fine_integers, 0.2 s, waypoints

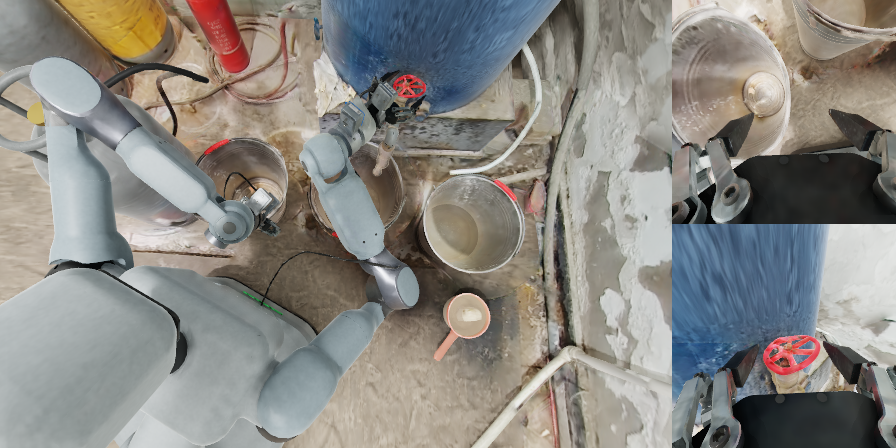R 724 -116 650, 95 -29 -14, -29 -96 0, 89. L 298 107 370, 24 10 -96, -24 -96 -16, 101. Camera 225 -186 1325, 16 9 -98, 49 -87 0
72396,-11633,64987,22127,-3308,19145,8880,29848,10711,36969,-29627,3889,-3473,10099

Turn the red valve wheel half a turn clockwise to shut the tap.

70006,-11445,67190,24174,1240,21037,8994,29867,10702,36983,-29627,3867,-3458,10140
